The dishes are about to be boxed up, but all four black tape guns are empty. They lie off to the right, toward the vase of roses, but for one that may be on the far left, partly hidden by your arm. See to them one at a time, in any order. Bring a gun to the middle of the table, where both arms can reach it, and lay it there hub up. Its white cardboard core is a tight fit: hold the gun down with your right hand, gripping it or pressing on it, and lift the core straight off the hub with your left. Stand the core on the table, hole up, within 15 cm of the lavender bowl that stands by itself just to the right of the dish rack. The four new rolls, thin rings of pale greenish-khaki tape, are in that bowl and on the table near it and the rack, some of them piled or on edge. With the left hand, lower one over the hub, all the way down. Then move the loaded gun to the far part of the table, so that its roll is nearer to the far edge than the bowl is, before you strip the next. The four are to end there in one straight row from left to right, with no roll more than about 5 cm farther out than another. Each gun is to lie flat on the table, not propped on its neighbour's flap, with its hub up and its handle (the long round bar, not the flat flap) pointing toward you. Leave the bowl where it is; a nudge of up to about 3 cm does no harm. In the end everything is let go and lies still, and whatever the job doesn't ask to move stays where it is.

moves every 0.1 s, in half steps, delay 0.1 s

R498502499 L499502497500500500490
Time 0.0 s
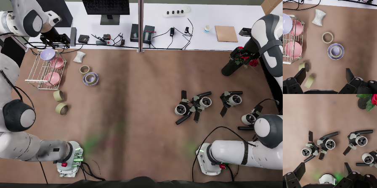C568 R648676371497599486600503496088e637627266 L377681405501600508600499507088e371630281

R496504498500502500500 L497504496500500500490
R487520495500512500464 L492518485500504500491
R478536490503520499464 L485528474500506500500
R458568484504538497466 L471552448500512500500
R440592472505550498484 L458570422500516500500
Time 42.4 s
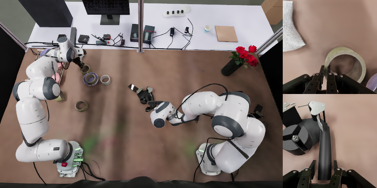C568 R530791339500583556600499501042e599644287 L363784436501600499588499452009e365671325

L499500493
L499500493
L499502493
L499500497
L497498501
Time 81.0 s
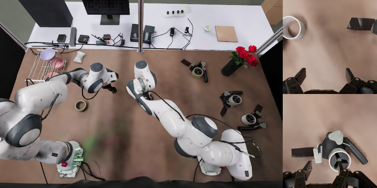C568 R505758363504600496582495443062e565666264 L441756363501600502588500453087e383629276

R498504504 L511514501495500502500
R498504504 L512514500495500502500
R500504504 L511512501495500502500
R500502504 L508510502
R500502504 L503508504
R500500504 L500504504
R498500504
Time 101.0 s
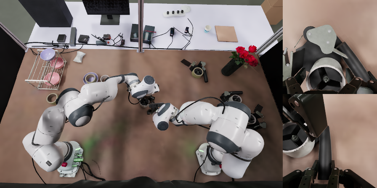C568 R532790334496583556600499509033e591642273 L514785354499600498588500452087e421667302

L489518478
L484518471
L481514467
L482506474
L484498480
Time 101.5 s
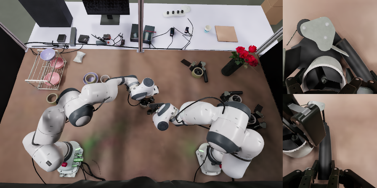C568 R532791334496583556600499509033e591642273 L514789351500600497588499452087e421667302

L485490485
R496498503 L488488489
R498500504 L488488489504496500460
L488488489503496499460
L489490487503498499460
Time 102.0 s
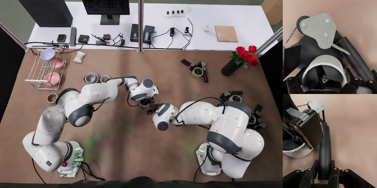C568 R532790334496583556600499509033e591641273 L513789350500600498588499452085e420666302

L492494486503498499460
R499504502 L493498487500498500460
R503506504 L497500489500500500460
R503506506 L500502491
R505506507 L501502494
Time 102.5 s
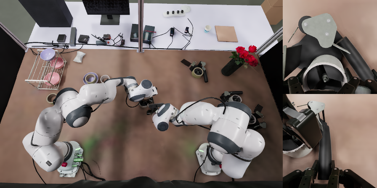C568 R531790333495583556600500510033e592641273 L512788350501600500588499453083e419663301

R507506508 L501502494
R505506507 L501502494
R505506507 L501502494
R505506507 L501502494
R505506507 L501502494
R505506507 L501502494
R505506507 L501502494
R505506507 L501502494
R505506507 L501502494
R505506507 L501502494
R505506507 L501502494
R505506507 L501502494
R505506507 L501502494
R505506507 L501502494
R505506507 L501502494
R505506507 L501500494
R505506507 L501498494
R505506507 L501488494
R505506507 L501478494
R505506507 L501464494
R505506507 L501452494
R506506506 L501438494
R507510504 L500428491
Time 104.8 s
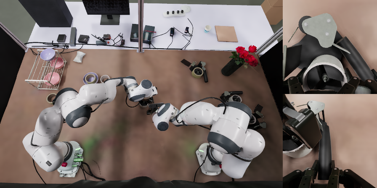C568 R530789334495583556600500510033e592641273 L512787350501600501588500453083e419662300

R508514502 L504418489
R507516499 L502412488
R500512496 L494426490
R493504496 L490442493495500502490
R484496491 L489462503
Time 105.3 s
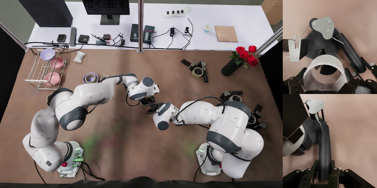C568 R533791336497583556600498507033e591642273 L513772347501600501588500453083e417656297

R483496489 L489476512
R484496487 L483476518
R486496488 L480470521
R489496487 L456476526496498500490
R493496492 L435484531
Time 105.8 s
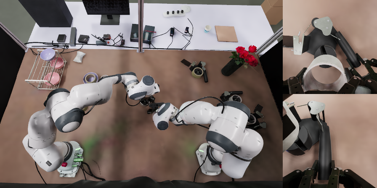C568 R532791335496583556600499508033e591642273 L512766347500600501589500454083e414652295

R497498494 L394494540496496500490
R499498497 L366500545496494500490
L337502552496494498490
L316502557497494496490
L305500558498494495490
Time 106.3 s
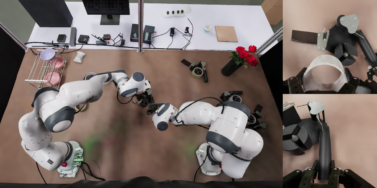C568 R531791334496583556600499509033e591642273 L493767352498600499591501459083e406646293

L300498557500492496490
L301496556500492496490
L305496553503492495490
L309496553503494495490
L309496553503494495490
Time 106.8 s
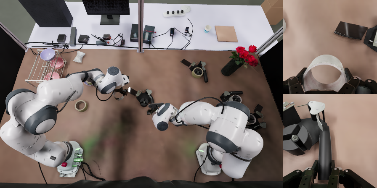C568 R531791334496583556600499509033e591642273 L456768361498600498595501468083e391636288

L314496553503494495490
L315496556503494495490
L329496555503496495490
L342496553503496495490
L374494547
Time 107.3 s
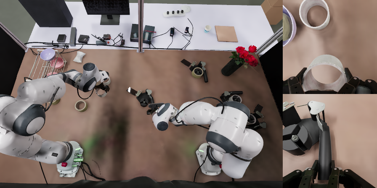C568 R531791334496583556600499509033e591642273 L416769369499600498597501477083e381631283

L399494543502500496490
L437494536
L462494532504504497490
L481502526503506495490
L492510523503508495490
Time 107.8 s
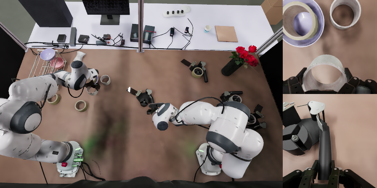C568 R531791334496583556600499509033e591642273 L403769372499600498598501481083e377631283

L492528523503508495490
L493546526504508497490
L492568527502508496490
L493584530502508496490
L493588535501508498490
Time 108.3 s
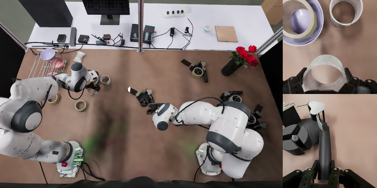C568 R531791334496583556600499509033e591642273 L403775370500600499598499481083e377632285

L493586537501508498490
L493568537502508501490
L494548540502508501490
L496530541504508502490
L497516544504508500490
